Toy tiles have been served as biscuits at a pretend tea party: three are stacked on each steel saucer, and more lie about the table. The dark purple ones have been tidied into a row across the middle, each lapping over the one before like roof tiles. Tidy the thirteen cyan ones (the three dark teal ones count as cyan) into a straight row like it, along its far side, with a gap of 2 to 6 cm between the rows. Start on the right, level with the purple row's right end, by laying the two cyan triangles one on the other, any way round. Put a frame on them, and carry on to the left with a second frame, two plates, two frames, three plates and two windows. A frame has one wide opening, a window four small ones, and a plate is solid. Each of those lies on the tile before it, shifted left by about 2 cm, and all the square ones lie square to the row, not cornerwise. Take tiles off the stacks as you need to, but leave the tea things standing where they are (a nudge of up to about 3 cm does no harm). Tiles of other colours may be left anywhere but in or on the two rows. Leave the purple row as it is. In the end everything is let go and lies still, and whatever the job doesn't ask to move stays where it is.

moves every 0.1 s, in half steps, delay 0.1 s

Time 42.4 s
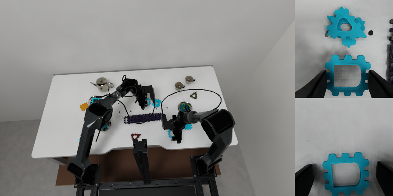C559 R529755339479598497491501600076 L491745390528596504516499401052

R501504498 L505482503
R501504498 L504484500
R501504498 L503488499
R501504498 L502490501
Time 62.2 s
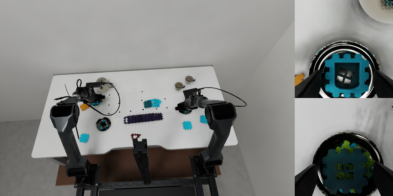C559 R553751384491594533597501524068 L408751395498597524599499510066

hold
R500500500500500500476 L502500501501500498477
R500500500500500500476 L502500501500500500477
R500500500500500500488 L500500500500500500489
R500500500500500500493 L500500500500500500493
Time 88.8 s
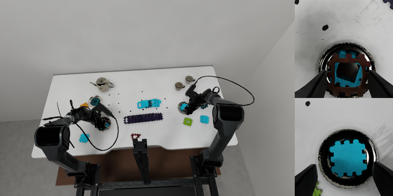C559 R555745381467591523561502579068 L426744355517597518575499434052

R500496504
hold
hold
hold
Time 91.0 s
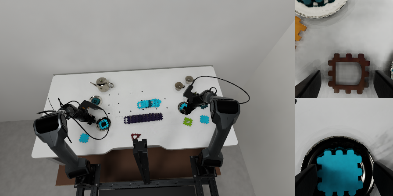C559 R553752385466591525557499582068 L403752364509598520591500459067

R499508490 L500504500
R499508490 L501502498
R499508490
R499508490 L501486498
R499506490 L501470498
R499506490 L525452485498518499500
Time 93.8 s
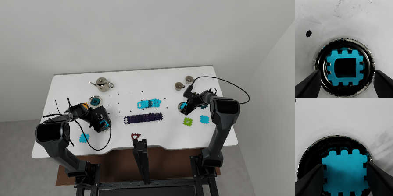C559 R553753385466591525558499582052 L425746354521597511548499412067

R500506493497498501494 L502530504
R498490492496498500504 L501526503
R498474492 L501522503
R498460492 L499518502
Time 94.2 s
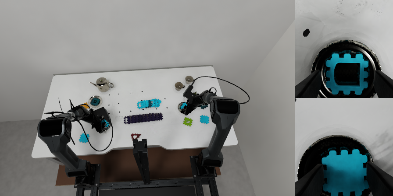C559 R553753385467591524558500582052 L425751355521597512551499414067

R498448499499500502490 L499514502
R498452508503500502504 L500510500
R499462513506500501500 L499510497
R499470518507500500500 L499510495
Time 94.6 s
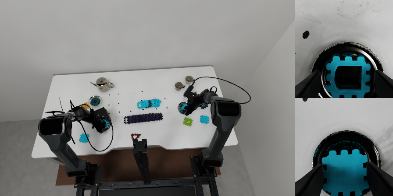C559 R553750382466592520558504582052 L426752355522597513551500414067

R500474519507500500500 L499510495
R499474518509498501500 L499510495
R500474519509498501500 L499510495
R500478516506500501500 L499510495
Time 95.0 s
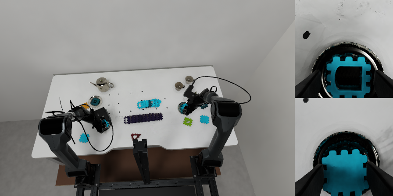C559 R553748382467592521557503582052 L426752355522597513551500414067

R498486511 L499510495
R500494504 L499510495
L499510495
L499510495
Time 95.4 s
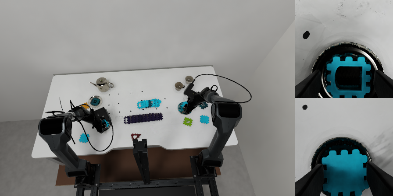C559 R553746384466591522557501582052 L426752355522597513551500414067

L499510495
L499510495497502501476
L499510495497502501476
L499508495499502502488
L498506496499502502492
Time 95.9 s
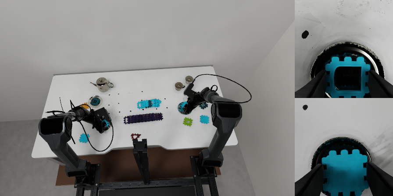C559 R553746384466591522557501582052 L426752355522597512551499414052

L498506496499502502492
L498506496499500502492
L499494495
L499482495
L511456505500506500490
L524430519502512497490
L564424553505522491490
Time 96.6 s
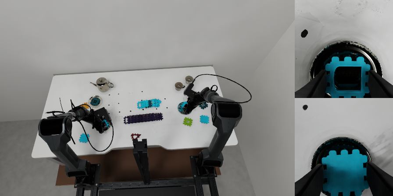C559 R553746384466591522557501582052 L426750355521597511550499413052

L594430580507526488490
L615444595508530486490
L620460596507532485490
L621470594505532484490
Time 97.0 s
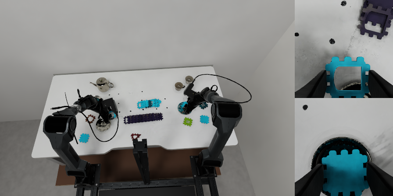C559 R553746384466591522557501582052 L441742368529595511536500407052

L623474593503530483490
L613480580502528485490
L601486566503524488490
L569496540501514491490
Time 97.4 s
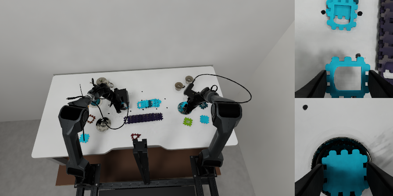C559 R553746384466591522557501582052 L460741384537593507519500402052

L546502521501508494490
L524496510
L512488507
L507480511
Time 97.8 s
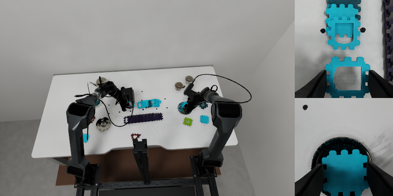C559 R553746384466591522557501582052 L467744386539592504514498401052

L505478510
L505480510
L505480510
L505482508
L502486504
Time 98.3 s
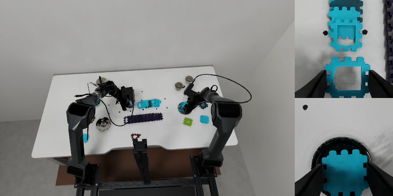C559 R553746384466591522557501582052 L467743388540592505514499401052

L500490500
R500500500500500500490 L500492500
R500500500500500500504 L500494500
L499494502
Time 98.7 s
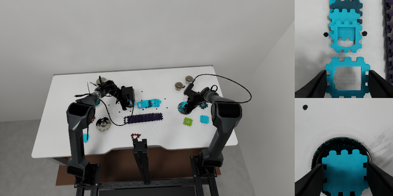C559 R553746384466591522557501582052 L468743387540591505514499401052

L499496502
hold
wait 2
L523508505498500499490
L548516510497500498490
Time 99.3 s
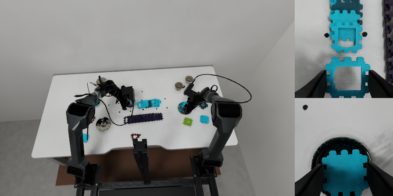C559 R553746384466591522557501582052 L468742388540591506514500401052

L561530511
L561548504491500499490
L538552499491500499490
L519548500495498501490
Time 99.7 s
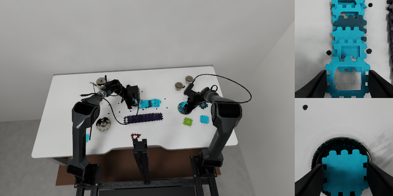C559 R553746384466591522557501582052 L476745390542591505512499401052

L506538501
L503532502
L503528502
L504526500
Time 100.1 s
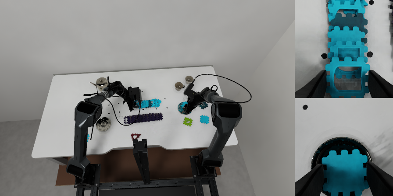C559 R553746384466591522557501582052 L477749390542591503513497401052

L503522499500500500516
L502520497499500502516
L502520497499500502510
L500520496
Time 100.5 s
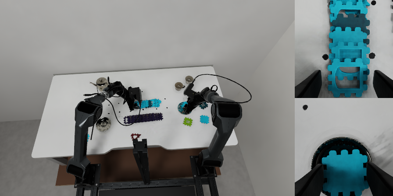C559 R553746384466591522557501582052 L478749390542591503513497401066

L500520496
L500518496
R490490501501496498500 L500512496
R483478501499490497500 L500506496
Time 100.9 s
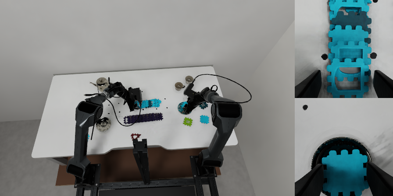C559 R553746384466591522557501582052 L478751390542591503514497401066

R443470505498480496500 L499488497
R407466507499470495500 L498474499
R367472508497458493500 L475452483500496500500
R345478509496452491500 L453430469500494500500
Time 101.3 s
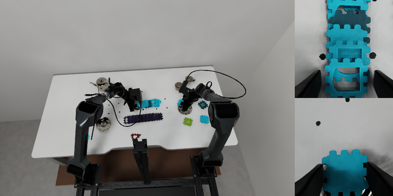C559 R543741386465592519547500588052 L478751389541591503514497401066

R333492509495450490500 L412432444501478503500
R332502508494450487500 L379446429499462506500
R332510508494450487500 L361466421499446509505
R334512507495450485500 L357476423500434507505
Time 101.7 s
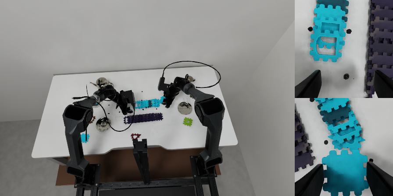C559 R514737389466594508520499598052 L465742377539592505525495403068

R354518505497456486500 L358482421500426507500
R373524501498460487490 L358486421499420509500
R415532498498474492504 L358490421498416508500
R451538496497486493500 L357494420497416510500
